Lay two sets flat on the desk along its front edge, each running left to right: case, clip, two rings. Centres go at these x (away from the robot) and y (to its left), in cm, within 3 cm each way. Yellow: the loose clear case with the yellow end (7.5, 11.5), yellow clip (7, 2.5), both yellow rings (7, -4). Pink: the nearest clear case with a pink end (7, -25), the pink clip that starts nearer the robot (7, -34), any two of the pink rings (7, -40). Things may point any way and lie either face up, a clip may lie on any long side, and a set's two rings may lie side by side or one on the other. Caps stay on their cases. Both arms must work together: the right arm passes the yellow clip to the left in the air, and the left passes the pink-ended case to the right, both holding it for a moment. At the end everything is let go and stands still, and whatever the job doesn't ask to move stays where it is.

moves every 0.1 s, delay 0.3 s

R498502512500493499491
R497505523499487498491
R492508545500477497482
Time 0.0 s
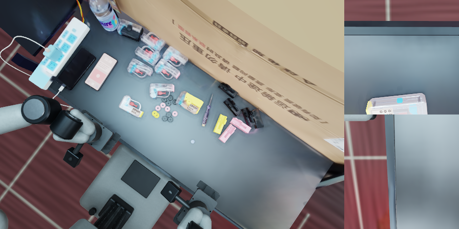C585 R514678197501600502559498581090e528591122 L441679250500600500419500558090e358619237

R489509559500470496482
R483509566500468496482e501514557
R479508567500469496482e496514558
R475507567500471496482
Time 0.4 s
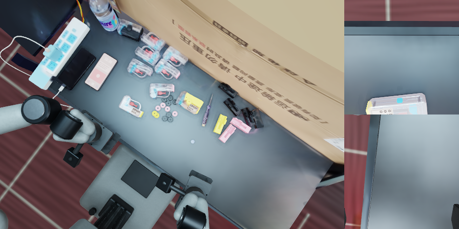C585 R512681209503600501537498593069e529595131 L441679250500600500419500558090e358619237

R471507566500473497484
R466506564501476497492
R463506562501478498500
R463506558500479498500
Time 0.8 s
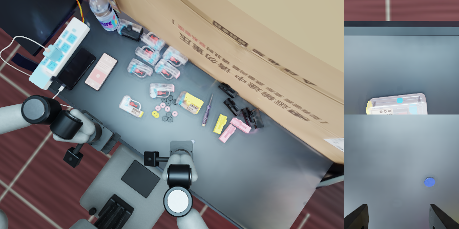C585 R505685231508600501500499600042e528601151 L441679250500600500419500558090e358619237

R465507554499481498500
R470508546499484499500
R473509539500486500500
R482517523500492500500
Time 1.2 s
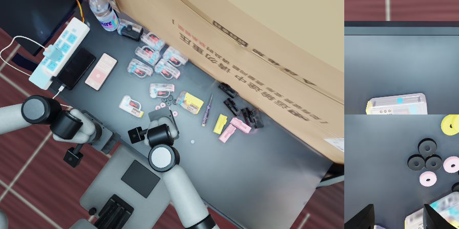C585 R492687258512599505464500593034e518608174 L441679250500600500419500558090e358619237

R489524512501497501500
R496522504
R500517500
R500508500
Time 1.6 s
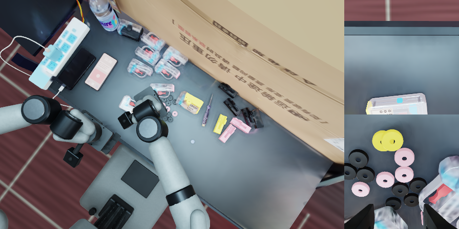C585 R483691272513599507448501586034e507612186 L441679250500600500419500558090e358619237

R499504500
R498502501
R499502500
hold
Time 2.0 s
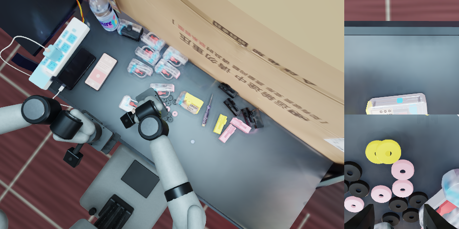C585 R483697272513599507449501586034e505615187 L441679250500600500419500558090e358619237

hold
hold
hold
hold
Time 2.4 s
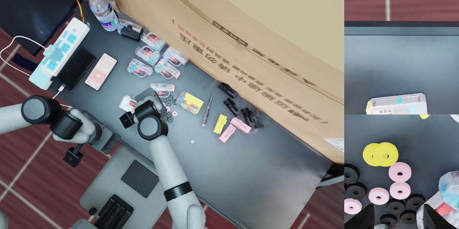C585 R483697272512599507448500586034e505615187 L441679250500600500419500558090e358619237

R500501500500494500500
R500501500500489500500
R501505500500484499500
R501507501500481499500
R500514502500487500500
R499520503500494500500
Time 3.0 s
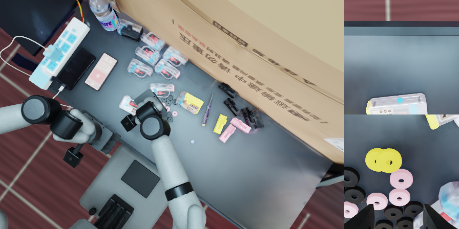C585 R482698271511599508441500581034e505615187 L441679250500600500419500558090e358619237

R497518502
R495514500
R497508501
R498506501
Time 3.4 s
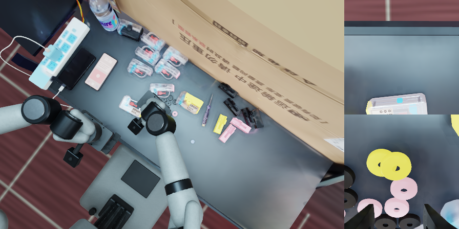C585 R484705272511599510427501569034e502617190 L441679250500600500419500558090e358619237

R499503500
hold
hold
hold
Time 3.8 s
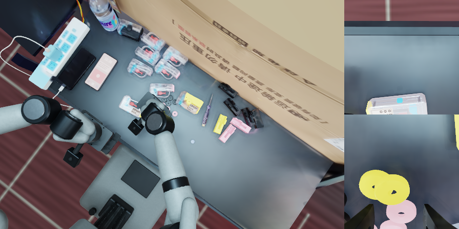C585 R483708272511599510427501568034e500619191 L441679250500600500419500558090e358619237

R498500500500500501491 L500500500500500500491
R498500501500500500491 L500500500500500500491
R498500500500500500482 L500500500500500500483
R499499500500500500484 L500500500500500500488e501482504
R500492500500500500487 L502500503500494500494e501479504
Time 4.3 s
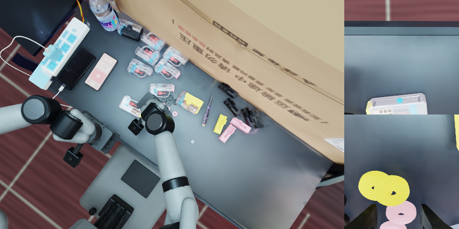C585 R483709272511599510427501568027e500619191 L441679250500600500419500558082e358618237

R501485500500500500492 L503498511502488500500
R508474494500504499492 L506501513501480500500
R519466488500508498492 L507504513500475500500
R537476469500518498490 L507505513499472500500e502490502
